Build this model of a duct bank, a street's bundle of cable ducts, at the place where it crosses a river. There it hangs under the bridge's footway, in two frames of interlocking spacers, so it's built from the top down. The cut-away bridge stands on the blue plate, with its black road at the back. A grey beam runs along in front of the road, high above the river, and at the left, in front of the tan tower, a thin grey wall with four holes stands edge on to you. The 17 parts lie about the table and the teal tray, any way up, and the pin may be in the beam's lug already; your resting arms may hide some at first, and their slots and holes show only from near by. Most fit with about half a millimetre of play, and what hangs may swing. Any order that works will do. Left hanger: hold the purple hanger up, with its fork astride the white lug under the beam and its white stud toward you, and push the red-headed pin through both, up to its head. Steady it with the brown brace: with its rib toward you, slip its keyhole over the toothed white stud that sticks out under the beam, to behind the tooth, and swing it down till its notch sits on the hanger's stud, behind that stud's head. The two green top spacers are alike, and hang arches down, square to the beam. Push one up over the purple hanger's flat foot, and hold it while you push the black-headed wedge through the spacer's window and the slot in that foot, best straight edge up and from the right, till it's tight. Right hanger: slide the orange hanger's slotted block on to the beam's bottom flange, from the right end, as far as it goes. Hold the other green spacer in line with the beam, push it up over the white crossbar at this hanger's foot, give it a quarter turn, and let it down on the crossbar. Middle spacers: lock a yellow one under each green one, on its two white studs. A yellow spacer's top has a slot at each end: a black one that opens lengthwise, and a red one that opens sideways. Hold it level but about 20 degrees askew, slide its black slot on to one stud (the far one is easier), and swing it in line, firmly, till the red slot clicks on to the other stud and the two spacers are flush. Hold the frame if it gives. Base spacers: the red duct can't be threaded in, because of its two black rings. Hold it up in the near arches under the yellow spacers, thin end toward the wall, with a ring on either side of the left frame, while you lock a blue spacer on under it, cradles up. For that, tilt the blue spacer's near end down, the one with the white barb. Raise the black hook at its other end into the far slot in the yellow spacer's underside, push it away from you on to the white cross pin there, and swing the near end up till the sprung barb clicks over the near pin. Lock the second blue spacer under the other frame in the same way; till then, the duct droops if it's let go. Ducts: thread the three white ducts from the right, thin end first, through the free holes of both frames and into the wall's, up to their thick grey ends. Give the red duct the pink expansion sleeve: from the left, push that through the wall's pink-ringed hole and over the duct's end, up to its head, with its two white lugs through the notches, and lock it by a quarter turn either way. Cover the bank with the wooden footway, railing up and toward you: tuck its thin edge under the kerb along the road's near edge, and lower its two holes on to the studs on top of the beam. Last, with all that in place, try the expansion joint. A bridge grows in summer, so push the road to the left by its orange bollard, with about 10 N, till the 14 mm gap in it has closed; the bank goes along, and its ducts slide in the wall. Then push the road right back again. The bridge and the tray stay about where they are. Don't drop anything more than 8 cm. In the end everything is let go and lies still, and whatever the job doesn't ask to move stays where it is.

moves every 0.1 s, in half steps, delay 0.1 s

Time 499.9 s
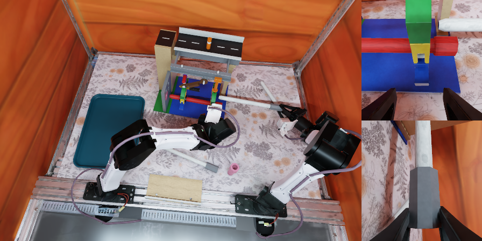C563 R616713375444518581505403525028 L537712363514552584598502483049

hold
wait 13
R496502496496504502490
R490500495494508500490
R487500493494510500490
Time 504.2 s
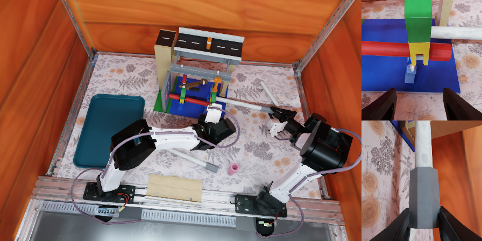C563 R607717374446521581509405531028 L538712363514552584598502483049

R520468504512494497490
R520470504510494497490
R518472505510496495490
R514476505508496497490
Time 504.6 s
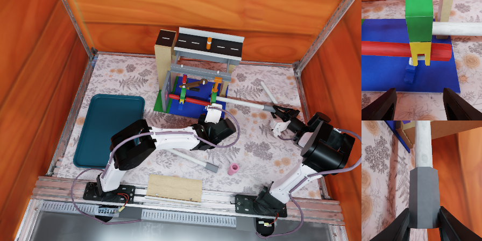C563 R609714374444519580508404528028 L538712363514552584598502483049

R510482503506498498490
R510482505506498498490
R510482505506498498490
R510482505506498498490
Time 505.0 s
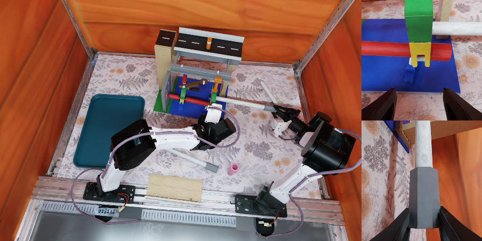C563 R610714374443518580507404527028 L538712363514552584598502483049

R508484505
R504490502
R500496500
hold
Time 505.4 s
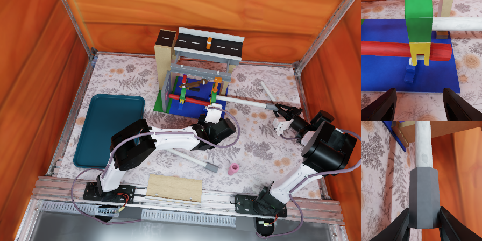C563 R611712375443517580506403525028 L538712363514552584598502483049

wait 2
R494500500500502498490
R488502501
R484504503500504498490
R484504501
R482504501500506498490
R476506502
